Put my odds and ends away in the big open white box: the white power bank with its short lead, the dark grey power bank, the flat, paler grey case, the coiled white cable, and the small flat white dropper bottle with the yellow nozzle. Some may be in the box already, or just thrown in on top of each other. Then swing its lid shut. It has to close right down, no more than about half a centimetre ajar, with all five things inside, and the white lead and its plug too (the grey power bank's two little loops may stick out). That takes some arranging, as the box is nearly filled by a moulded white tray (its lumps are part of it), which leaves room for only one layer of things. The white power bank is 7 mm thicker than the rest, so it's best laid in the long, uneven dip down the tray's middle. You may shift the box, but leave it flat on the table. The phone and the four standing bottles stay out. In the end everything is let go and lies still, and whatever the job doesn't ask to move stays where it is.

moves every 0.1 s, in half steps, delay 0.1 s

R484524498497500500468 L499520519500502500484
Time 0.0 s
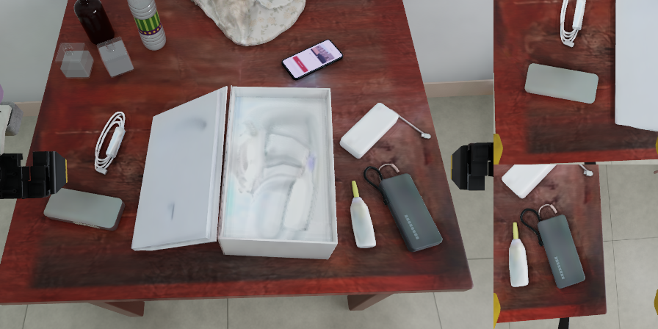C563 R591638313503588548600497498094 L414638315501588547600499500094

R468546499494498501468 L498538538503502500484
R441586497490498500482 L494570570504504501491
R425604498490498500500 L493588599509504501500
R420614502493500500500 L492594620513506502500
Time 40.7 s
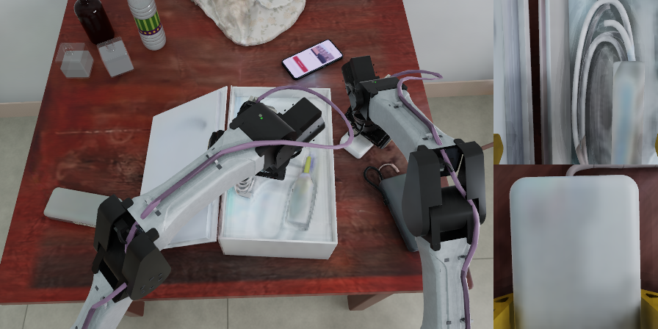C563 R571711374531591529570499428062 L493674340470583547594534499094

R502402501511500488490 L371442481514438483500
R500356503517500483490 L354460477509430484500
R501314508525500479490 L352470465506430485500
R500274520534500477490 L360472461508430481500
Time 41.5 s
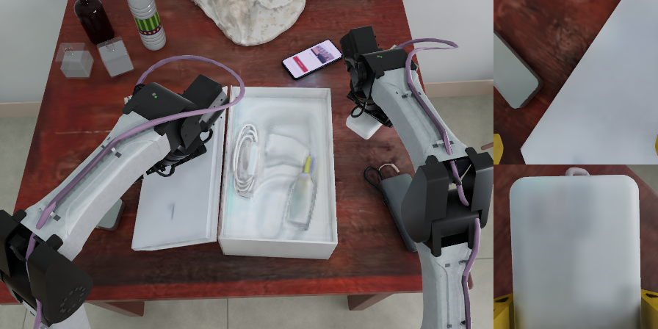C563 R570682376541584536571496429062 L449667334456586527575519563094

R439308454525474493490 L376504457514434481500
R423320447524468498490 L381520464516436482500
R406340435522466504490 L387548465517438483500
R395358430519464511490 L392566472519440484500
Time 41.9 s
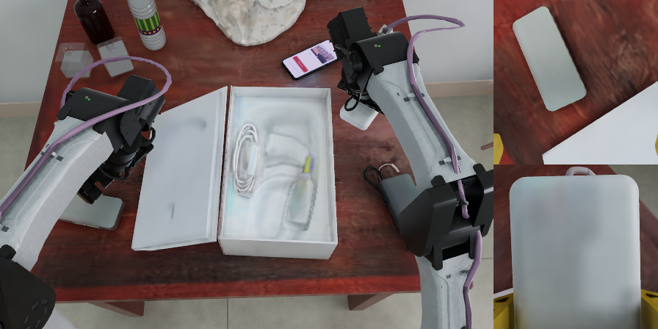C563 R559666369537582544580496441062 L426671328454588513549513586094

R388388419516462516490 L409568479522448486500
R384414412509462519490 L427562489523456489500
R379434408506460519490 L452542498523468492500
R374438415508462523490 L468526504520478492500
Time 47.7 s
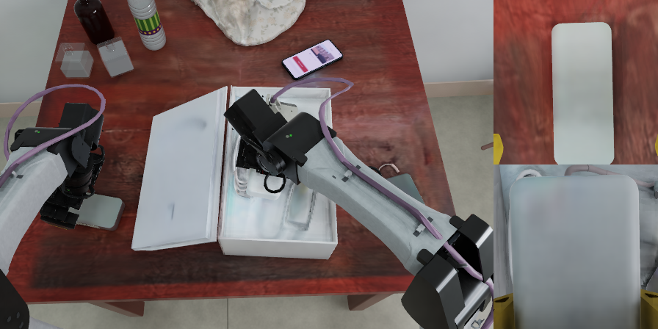C563 R507674337493590544598514486062 L409684324457590509519500598094

hold
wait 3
R509504504
R517510507
R529518514 L493524503
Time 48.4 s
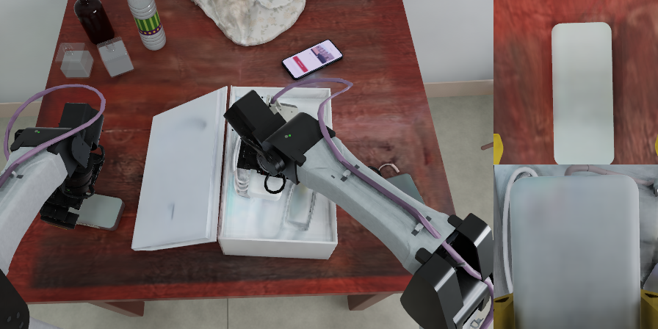C563 R508675337494590543598513486062 L409684324457590509519500598094

R540524519 L485548507
R541522529 L477586511
R533516536504500505490 L469608519
R519516536504498508490 L474608523
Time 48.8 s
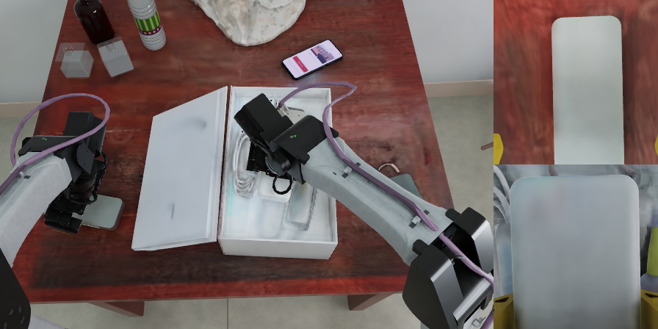C563 R514681340497590543598510484062 L406699323456590504519504598094

R505522533504496508490 L485594528508502499500
R501538526501496508490 L493562530511502498500
R499550522500496507490 L497540528512502497500
R499550514498496506490 L498532513505500496500
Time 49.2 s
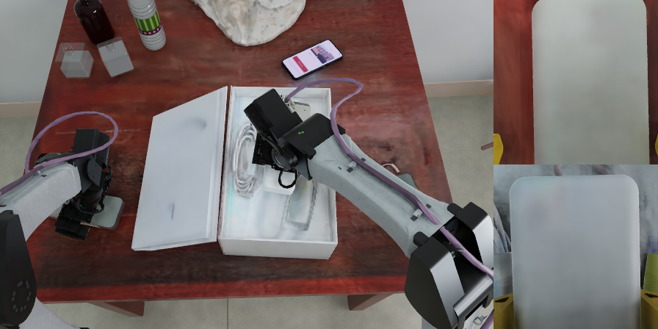C563 R515684344496589545598512485062 L405709325457590507519502598094

R499540512496496505490 L497520508
R499524509498498506490 L497508508
R497512510500498507490 L496506505
R499508509500498507490 L496504502
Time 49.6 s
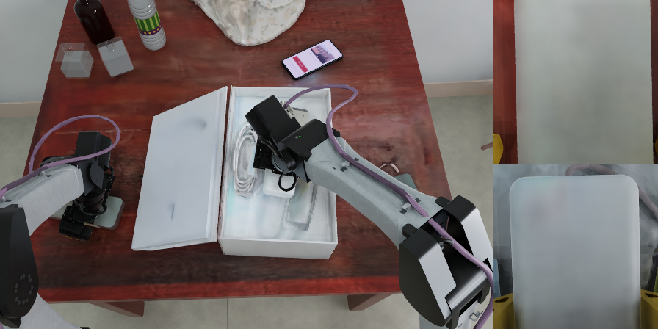C563 R515689344496590544598511486062 L405710326457590508519500598094

R500508507500498507490 L496504499
R499508504498498506490 L497504498
R502508504 L497504498
R500508503498498506514 L497504498500500500460
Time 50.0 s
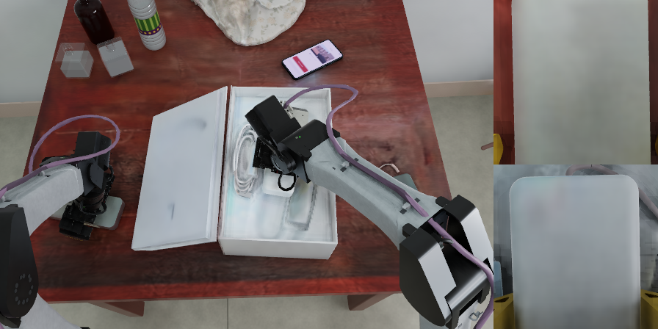C563 R515689344495590544598512486062 L405711326457590508519500598085

R500506503499498504509 L498504499500500500460
R499504502500498503508 L498502499500500500460
R500506493 L500502497497500500460
R504510488494498498500 L500502497497500500460
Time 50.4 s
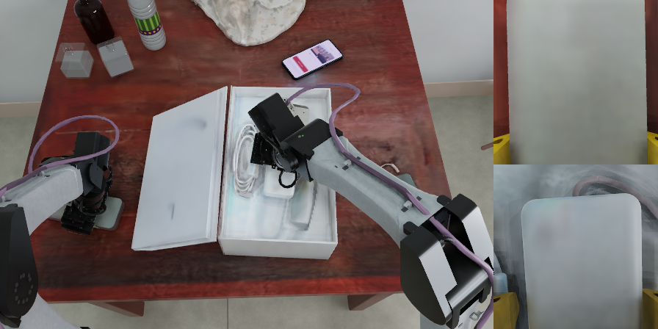C563 R514689346493589546598515486071 L405711326457590508519500598070

R504508488 L500502497499500502460
R503506490
R504506491
R504504491
R504484491 L498476499
R503464492 L498450499
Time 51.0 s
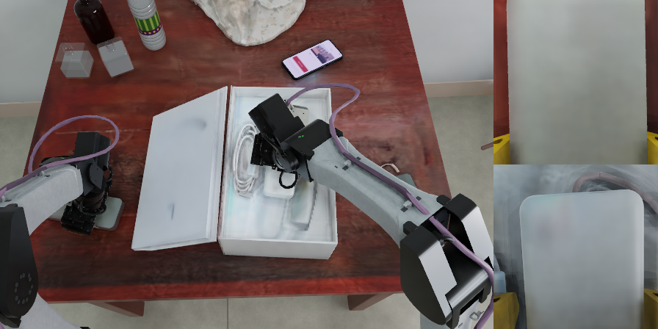C563 R515690345493590543598514487071 L405711326457590508519501598070

R509434491498500499523 L499402502
R512402497504500501523 L499358504
R551404480510494497513 L499322512510500500490
R591416462513488495500 L498310506510500500490
